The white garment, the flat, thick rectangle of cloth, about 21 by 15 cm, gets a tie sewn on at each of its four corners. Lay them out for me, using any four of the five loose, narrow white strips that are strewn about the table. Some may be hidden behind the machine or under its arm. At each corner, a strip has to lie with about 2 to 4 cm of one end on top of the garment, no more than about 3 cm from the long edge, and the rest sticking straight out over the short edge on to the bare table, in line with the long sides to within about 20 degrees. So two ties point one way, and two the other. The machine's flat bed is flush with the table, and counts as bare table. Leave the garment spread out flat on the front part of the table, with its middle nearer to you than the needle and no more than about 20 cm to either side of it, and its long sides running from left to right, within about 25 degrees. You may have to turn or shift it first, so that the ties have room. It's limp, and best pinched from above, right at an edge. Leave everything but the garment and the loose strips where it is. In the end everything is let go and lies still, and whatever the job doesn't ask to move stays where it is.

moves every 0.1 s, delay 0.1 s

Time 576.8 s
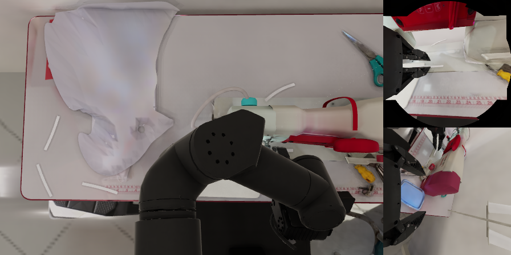C586 R661661242469559574593502537108e637624120 L555703248500583556493556418021e500608245

L495493490498501500500
L495495487
L495495487498501499500
L494497487497501499500
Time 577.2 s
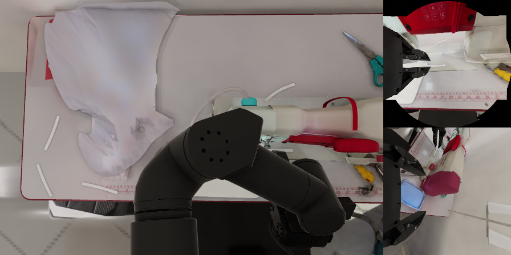C586 R661661242469559574593502537108e637624120 L553700245501583555492555417021e498606246

L492497489497501499500
L491496489497500498500
L490496489496499497500
L491496489496500497500e486490502
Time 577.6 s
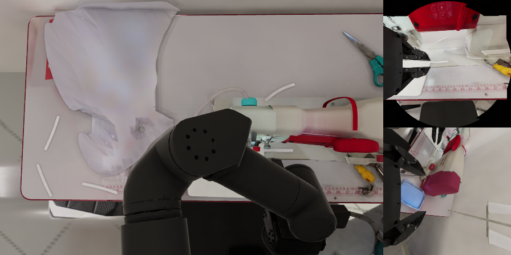C586 R661661242469559574593502537108e637624120 L550699240503586551493551414021e494606246

L492496491497500497500e489489502
L489497493497500497500
L486498493496499496500
L486498493496498496500
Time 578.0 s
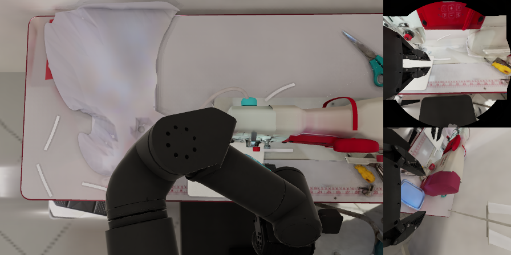C586 R661661242469559574593502537108e637624120 L546698236507588547495547412021e487603246

L487497493496498496500
L488497494496498496500
L487498496497498495500
L487498496497498495500
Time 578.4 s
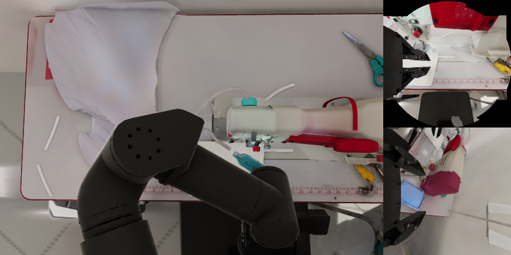C586 R661661242469559574593502537108e637624120 L541698234511590542500542409021e476602244

L485498495496498496500e473491492
L486498495496498496500e473491491
L486498497497498496500
L486499497497498496500
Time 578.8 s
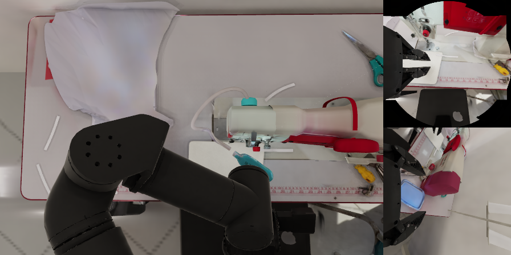C586 R661661242469559574593502537108e637624120 L536697232516591537505537407021e465600241

L485499497497498496500
L484499496497497496500
L484499496497497497500
L486499497497498497500
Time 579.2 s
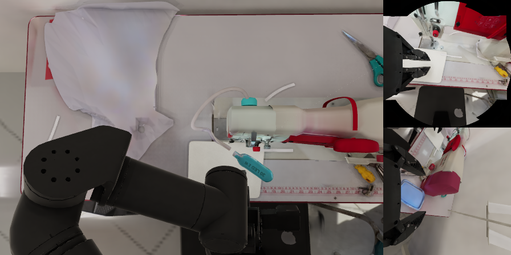C586 R661661242469559574593502537108e637624120 L530697231520592534510532406021e454598235

L486499498498498497500
L485499498498497497500
L485499496498497497500
L485499497498498497500
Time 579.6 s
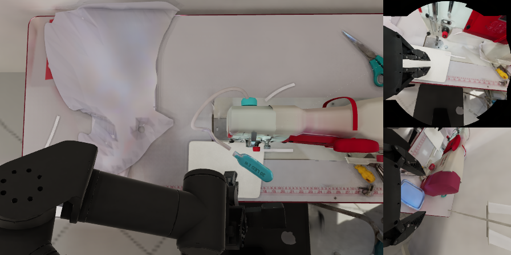C586 R661661242469559574593502537108e637624120 L524697230523592531514529405021e445595228

L485500497498498498500
L485499498498497498500
L486499498498498498500e481497475
L485499498499498498500e482497474
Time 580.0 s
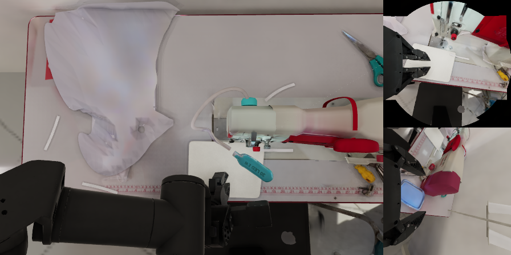C586 R661661242469559574593502537108e637624120 L519697230525592529518526405021e437592220

L485500498498497498500
L485500497498498499500
L485499499499498499500
L486499497
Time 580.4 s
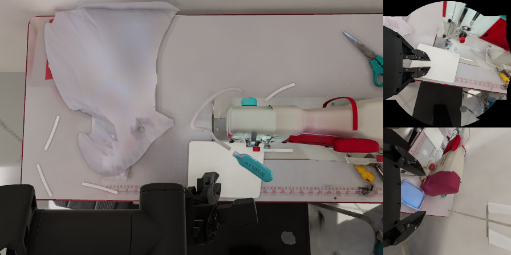C586 R661661242469559574593502537108e637624120 L513697229527592528521523405021e430591211

L485499498499498499500
L485499498498498499500
L486500499
L487499500499498500500
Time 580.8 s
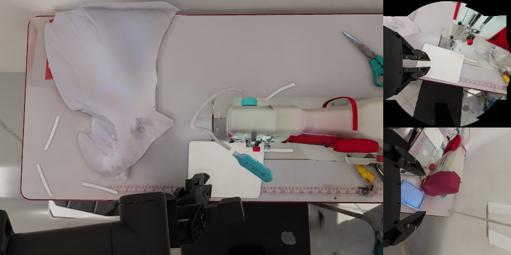C586 R661661242469559574593502537108e637624120 L507697228527593527523521405021e425589201

L486499498
L485499499e493501470
L485500498499498500500
L486500497
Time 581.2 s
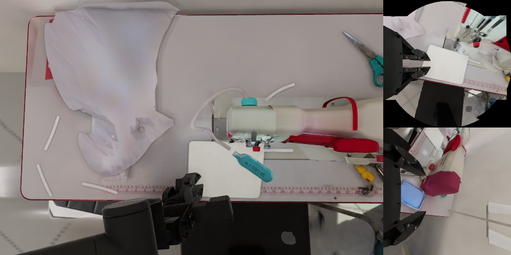C586 R661661242469559574593502537108e637624120 L501697228527593526524520405021e422588191

L486500498499499500500
L486500498
L486499499499499501500
L486499498
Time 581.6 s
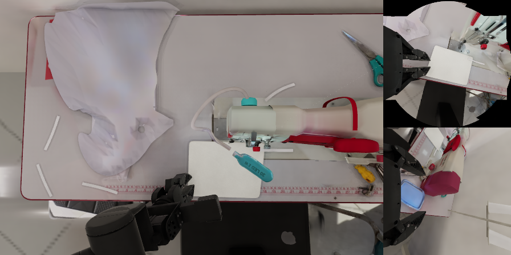C586 R661661242469559574593502537108e637624120 L495697228526593525525519405021e421589180

L486499499499499501500
L486500498
L486500499499500501500
L485501498
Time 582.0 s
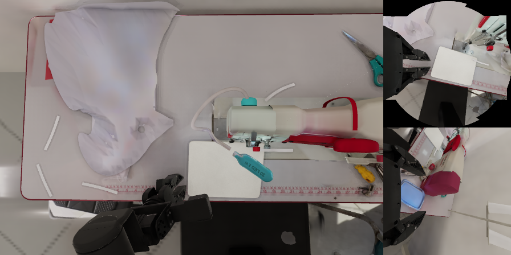C586 R661661242469559574593502537108e637624120 L490697227525594524525518405021e421589171

L485500499499500501500
L485500498
L486500499499500502500
L485500498e501493492
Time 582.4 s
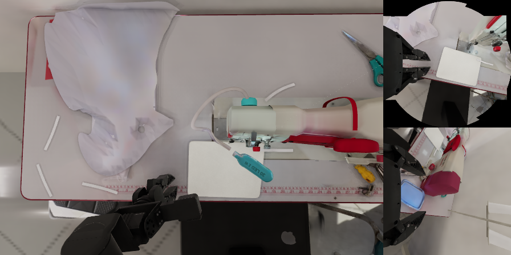C586 R661661242469559574593502537108e637624120 L484697227523595523524517404021e421589165

L484499499500501502500
L483500497499501502500
L485501497499501501500
L485500499499501501500
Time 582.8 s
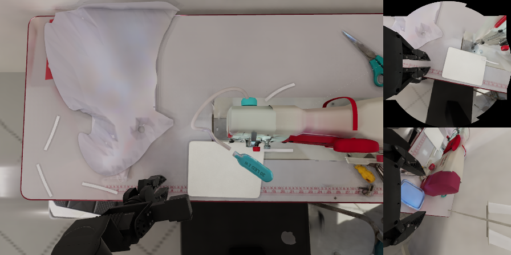C586 R661661242469559574593502537108e637624120 L478697226522595521522517404021e421587161

L484500498499502502500
L484500499500502502500
L484500498499502502500
L485500498
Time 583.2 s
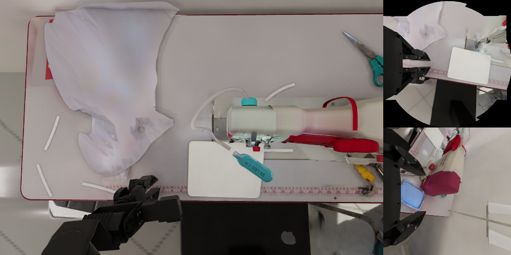C586 R661661242469559574593502537108e637624120 L472697226520596520518516403021e422585157

L485500499500502502500
L484500498500502502500
L484500497499503502500
L484500497499503502500e500492498
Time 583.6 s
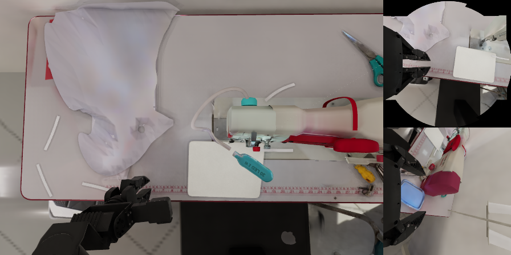C586 R661661242469559574593502537108e637624120 L467697225519596519514516402021e423584154

L485500499499502502500e500492500
L484500498499502503500
L484500498500503502500
L484500497500504502500
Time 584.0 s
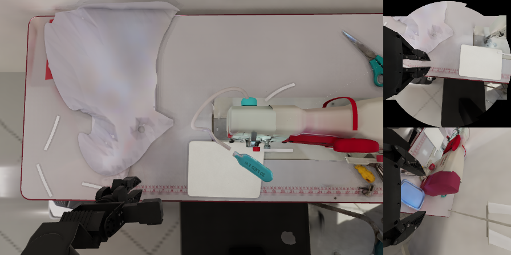C586 R661661242469559574593502537108e637624120 L461697225517597517509516402021e423581154

L483500497499504503500
L485500498499503502500
L485500498500503502500
L483500498500503502500
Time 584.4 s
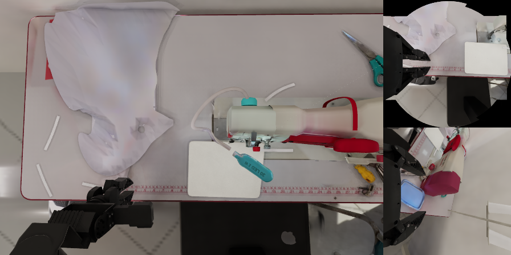C586 R661661242469559574593502537108e637624120 L455698224515598516503515401021e423580152

L484500497499504502500
L483500498500504503500
L485500498500504502500
L485500498499504502500e499493502
